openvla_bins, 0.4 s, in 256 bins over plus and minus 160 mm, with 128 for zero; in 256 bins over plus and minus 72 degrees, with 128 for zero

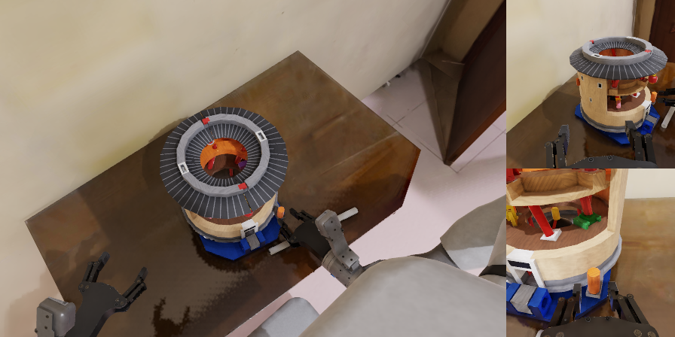R 85 121 884, -63 -51 59, 76 -57 31, 33. L -233 176 650, 35 -72 60, 94 31 -17, 72. Camera 901, 0 -48 -88

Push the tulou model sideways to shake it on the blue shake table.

119 120 136 128 128 128 120 128 128 128 128 128 128 255
